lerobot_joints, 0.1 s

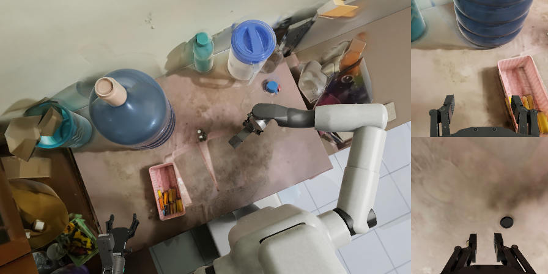R joints 92 37 -112 -100 14 37 62, 380 -152 51, 0 0 -100, 93 36 0, 22. L joints 75 32 -84 -127 -53 33 -52, 259 438 255, 76 -29 -59, -37 -93 -1, 72. Camera 302 96 1226, 10 -4 -99, -40 -92 -1
{"right_j1.pos": 91.5, "right_j2.pos": 37.3, "right_j3.pos": -112.3, "right_j4.pos": -99.9, "right_j5.pos": 13.6, "right_j6.pos": 37.5, "right_j7.pos": 62.4, "right_grip.pos": 31, "left_j1.pos": 74.8, "left_j2.pos": 32.2, "left_j3.pos": -83.5, "left_j4.pos": -126.9, "left_j5.pos": -52.9, "left_j6.pos": 33.5, "left_j7.pos": -52.2, "left_grip.pos": 100}

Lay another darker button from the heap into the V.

{"right_j1.pos": 90.5, "right_j2.pos": 26.2, "right_j3.pos": -109.9, "right_j4.pos": -93.2, "right_j5.pos": 15.1, "right_j6.pos": 39.5, "right_j7.pos": 63.8, "right_grip.pos": 32, "left_j1.pos": 74.8, "left_j2.pos": 32.2, "left_j3.pos": -83.5, "left_j4.pos": -126.9, "left_j5.pos": -52.9, "left_j6.pos": 33.5, "left_j7.pos": -52.2, "left_grip.pos": 100}
